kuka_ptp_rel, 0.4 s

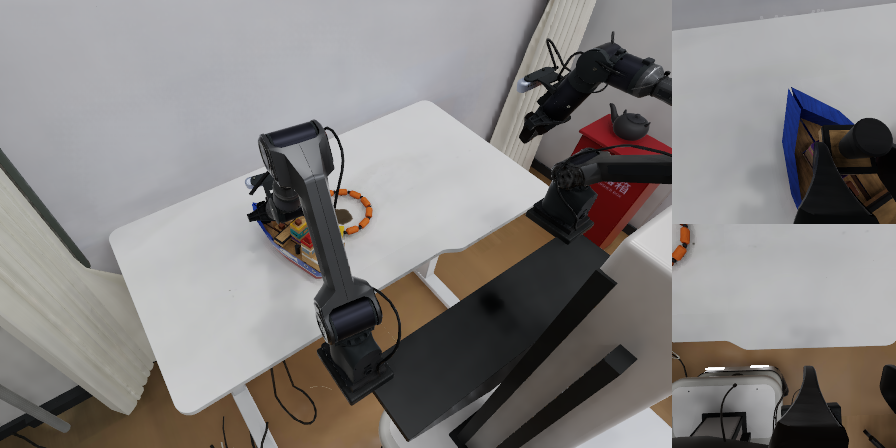R joints -3 37 -31 0 68 0, 127 -311 323, 30 -2 -95, -5 -100 1, 49. L joints -8 124 -50 -1 -27 1, 439 223 120, 68 -12 -73, -18 -98 0, 38. Camera -257 508 932, 53 -37 -77, -57 -82 0

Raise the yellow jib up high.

R: GRIP(49.9)
L: PTP_REL {A1 -0.09, A2 -0.39, A3 0.27, A4 -0.22, A5 0.08, A6 0.10}
L: GRIP(36.5)
